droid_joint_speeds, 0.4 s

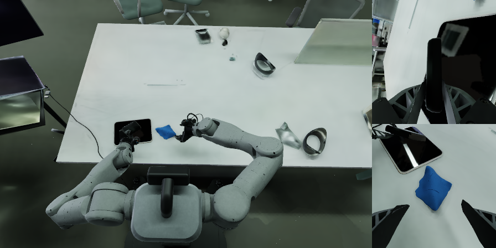R joints -10 -47 -21 -94 70 18 10, 466 -5 98, 29 63 -72, 91 -42 0, 82. L joints 97 -37 -61 -110 11 38 2, 462 280 65, 84 6 -54, -48 -38 -79, 24. Camera -97 -49 1252, 47 0 -88, 3 -100 1

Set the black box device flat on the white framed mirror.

[0.00, 0.00, 0.00, 0.00, 0.00, 0.00, 0.00, 0.00, 0.06, -0.07, 0.07, 0.08, 0.05, -0.04, 0.10, 0.41]
